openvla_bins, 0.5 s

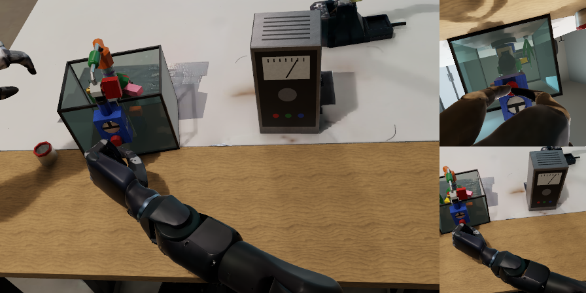R -189 2 832, -13 -55 83, -99 3 -14, 0, tips -19 84 178, -21 115 185, -26 87 129, -44 91 126, -64 96 121. L -320 -105 740, 46 30 83, 72 -68 -15, 34, tips 10 94 158, 9 157 163, 19 114 109, 37 109 105, 54 114 103. Camera 710, -14 -63 -76

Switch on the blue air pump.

126 119 133 127 128 128 0 128 128 128 128 128 128 128 128 128 128 128 128 128 128 128 128 128 128 128 128 128 128 128 128 128 128 128 128 128 128 128 128 128 128 128 128 128
